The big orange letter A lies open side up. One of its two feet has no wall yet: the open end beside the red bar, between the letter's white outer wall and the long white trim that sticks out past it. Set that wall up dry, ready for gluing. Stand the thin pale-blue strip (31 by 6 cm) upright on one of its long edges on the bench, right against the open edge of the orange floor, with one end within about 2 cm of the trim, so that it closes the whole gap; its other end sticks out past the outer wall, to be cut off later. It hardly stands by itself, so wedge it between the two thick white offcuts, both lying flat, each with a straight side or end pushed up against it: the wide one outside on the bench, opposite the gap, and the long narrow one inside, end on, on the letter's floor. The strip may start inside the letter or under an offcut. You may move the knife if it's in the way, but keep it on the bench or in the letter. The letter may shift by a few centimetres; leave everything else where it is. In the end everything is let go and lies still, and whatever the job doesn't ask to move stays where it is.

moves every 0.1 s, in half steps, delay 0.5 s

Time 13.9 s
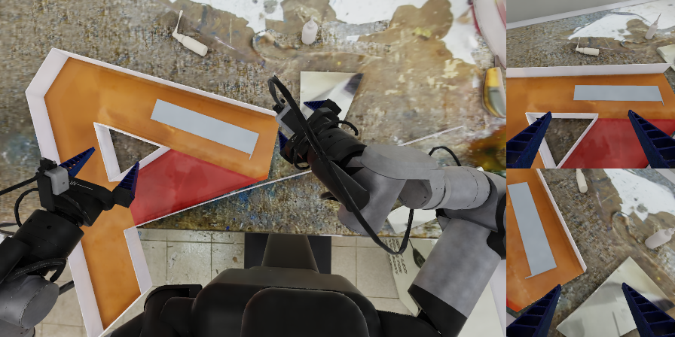C583 R501661285457574551566487574083e584635240 L409640264524558578595501470103e381618150

R442518497489490491500e443476517 L492500497
R431520494487486491500e433474516 L488500495
R462510501493492495500 L492500497
R460512500493494495500 L492498497
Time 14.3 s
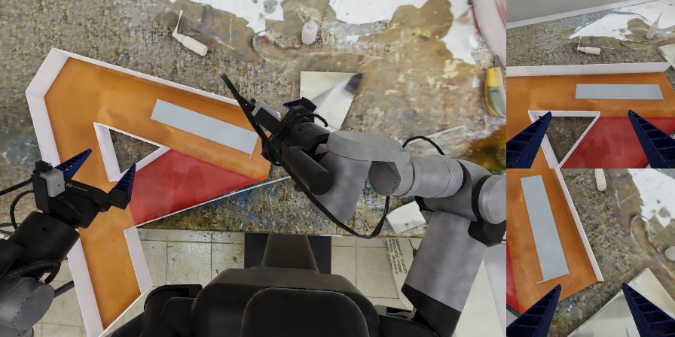C583 R490665285457579544560489579083e574633245 L407640263524558578595501470103e381619150

R444518497491490491500 L490498497
R431522492489488491500 L488500497
R462512499493494495500 L494500497
R464516499493494495500 L494500497
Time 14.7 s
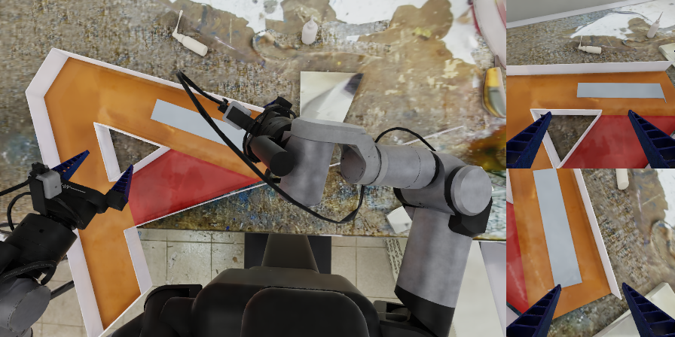C583 R479668284459584535553491584083e563629248 L406640263524558578595501470103e381620149

R449526497491490491500 L490498497
R443530495491488491500 L490498497
R464518501493494495500 L494500497
R480522500494496497500e471486495 L494500497
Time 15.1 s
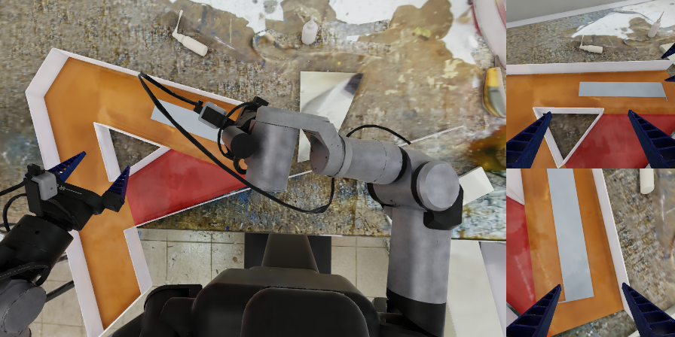C583 R469671283461588527546494588083e550628249 L404640262524558578595501470103e382621148

R484528499496496496500e477490494 L494500497
R488528503497496494500 L494500499
R488522499496496496500 L496500498
R490518501 L496500498
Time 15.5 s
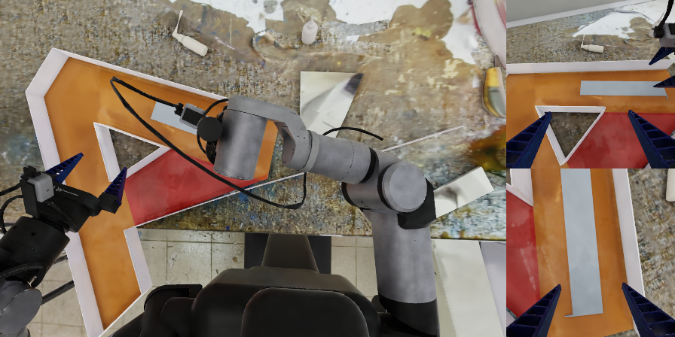C583 R459676282464591519540496592083e539627248 L402640261524558578595501470103e382621148

R492514499498498498500 L496498498
R494512499
R496510500e494488497 L498500500
R494510501498498498500e494484497 L498500500
